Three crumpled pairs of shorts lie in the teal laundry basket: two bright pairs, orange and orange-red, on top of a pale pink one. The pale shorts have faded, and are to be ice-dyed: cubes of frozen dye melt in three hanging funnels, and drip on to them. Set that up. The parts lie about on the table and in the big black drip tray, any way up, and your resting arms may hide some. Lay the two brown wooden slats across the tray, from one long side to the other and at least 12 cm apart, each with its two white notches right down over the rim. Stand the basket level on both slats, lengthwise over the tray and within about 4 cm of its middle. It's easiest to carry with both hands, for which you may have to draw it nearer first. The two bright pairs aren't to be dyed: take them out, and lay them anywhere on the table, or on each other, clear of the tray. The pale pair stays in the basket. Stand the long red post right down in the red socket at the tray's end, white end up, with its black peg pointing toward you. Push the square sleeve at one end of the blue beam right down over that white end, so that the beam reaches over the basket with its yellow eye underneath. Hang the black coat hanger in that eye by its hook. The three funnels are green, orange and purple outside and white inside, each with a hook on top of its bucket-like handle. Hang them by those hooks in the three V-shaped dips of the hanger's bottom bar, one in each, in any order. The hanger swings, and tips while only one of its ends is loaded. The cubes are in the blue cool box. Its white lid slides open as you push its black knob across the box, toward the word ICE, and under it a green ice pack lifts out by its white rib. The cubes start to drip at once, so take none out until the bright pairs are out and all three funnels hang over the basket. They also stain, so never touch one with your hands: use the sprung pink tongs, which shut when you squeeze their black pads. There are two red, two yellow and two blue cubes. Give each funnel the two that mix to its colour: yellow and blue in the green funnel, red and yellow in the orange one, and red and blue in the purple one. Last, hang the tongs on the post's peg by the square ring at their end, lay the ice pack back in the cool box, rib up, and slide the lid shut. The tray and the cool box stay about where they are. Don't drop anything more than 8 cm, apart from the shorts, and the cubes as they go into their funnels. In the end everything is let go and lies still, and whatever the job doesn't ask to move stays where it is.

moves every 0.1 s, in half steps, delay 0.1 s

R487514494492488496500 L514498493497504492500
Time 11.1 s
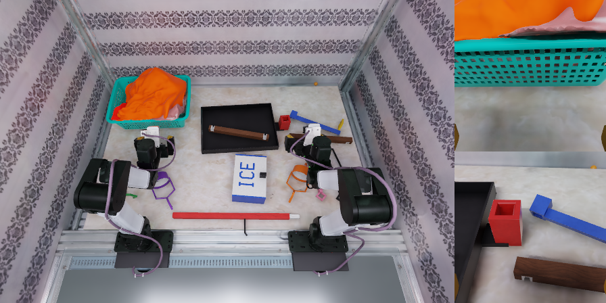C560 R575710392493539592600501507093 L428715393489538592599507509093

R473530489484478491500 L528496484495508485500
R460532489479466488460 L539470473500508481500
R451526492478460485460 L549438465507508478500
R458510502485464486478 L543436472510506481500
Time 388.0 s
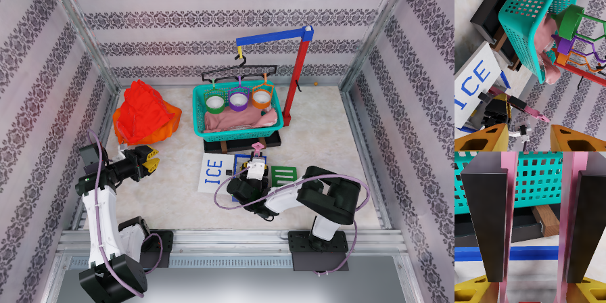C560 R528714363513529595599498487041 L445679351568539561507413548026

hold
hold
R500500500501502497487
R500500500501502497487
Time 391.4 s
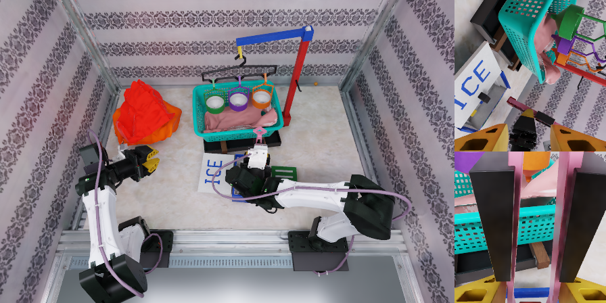C560 R528691363513529595599497487031 L445679351568539561507413548026

hold
hold
hold
R478486514503490501500
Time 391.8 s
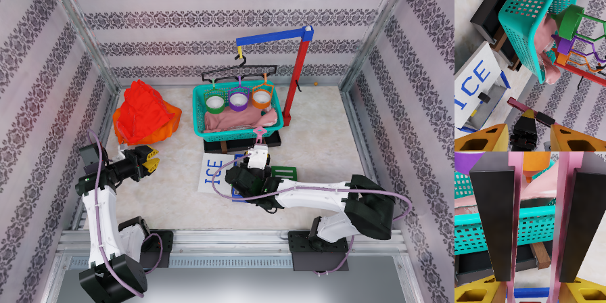C560 R528691363514529595599497487031 L445679351568539561507413548026

R454472527503478501500
R440442547504472501500
R434416564509468501500
R443390578516468503500
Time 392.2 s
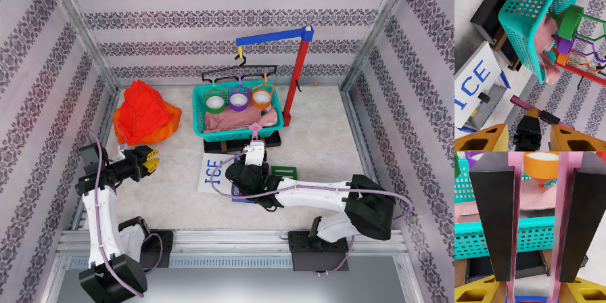C560 R524687366508529596600496493031 L445679351568539561507413548026

R450380579522466501500
R460386591525468499500
R463390600529470503500
R463412598527474503500
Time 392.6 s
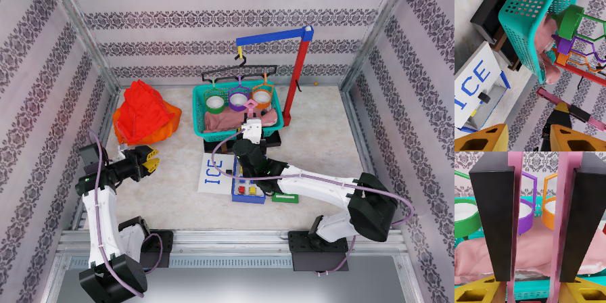C560 R521669381499520598600498502031 L445679351568539561507413548026

R456442586523476500500
R452470568518478498500
R458480555516480498500
R466478542515482501500
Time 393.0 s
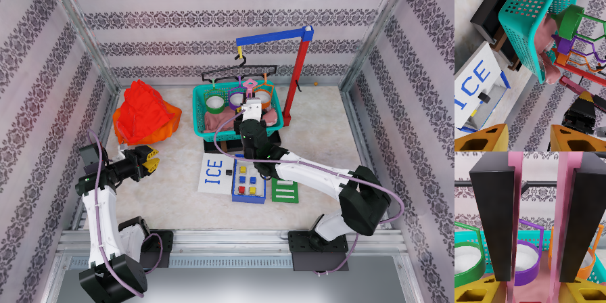C560 R518664391495513599600498506031 L445679351568539561507413548026

R473474537514484504500
R474476535514484504500
R474478535513486502500
R474484535513486502500
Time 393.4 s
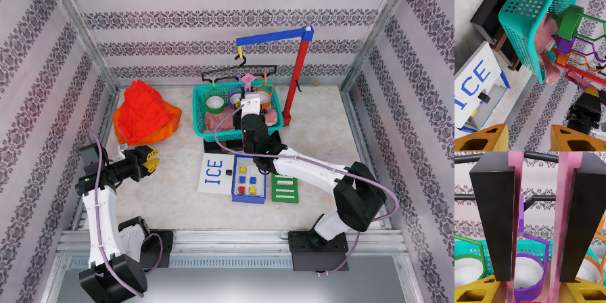C560 R518662395492511599600498508031 L445679351568539561507413548026

R475486532513486502500
R475484532513486502500
R477482531513488502500
R476482528513488502500
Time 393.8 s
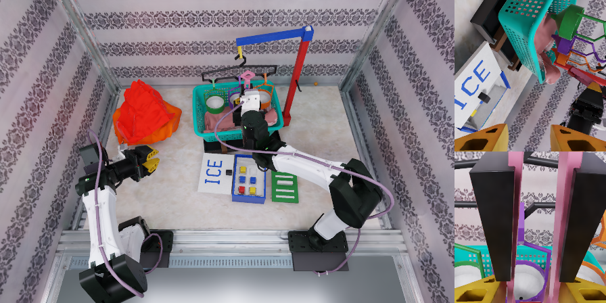C560 R517661398491509599600498509031 L445679351568539561507413548026

R478486521511488502500
R480490516511488500500
R480490516511490500500
R482492515509490501500
